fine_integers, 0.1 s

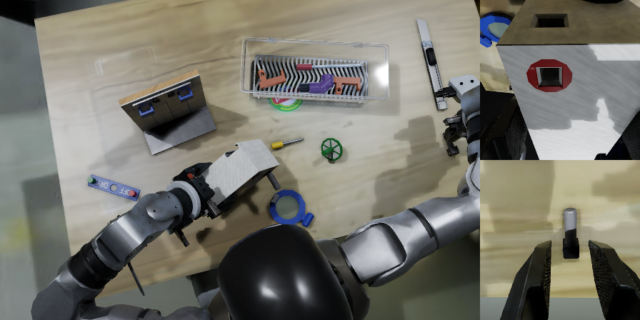R 85 -443 43, -8 4 -100, -25 -97 -2, 27. L 202 4 125, 8 -68 -73, 99 15 -2, 60. Camera 100 19 931, 15 -8 -99, -46 -89 0
8539,-44335,4254,-30830,3884,1269,2727,20214,410,12507,16277,19034,-6714,6014

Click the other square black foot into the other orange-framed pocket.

8834,-44590,4378,-30898,3926,1067,2802,21204,500,12834,15852,19061,-6508,1874
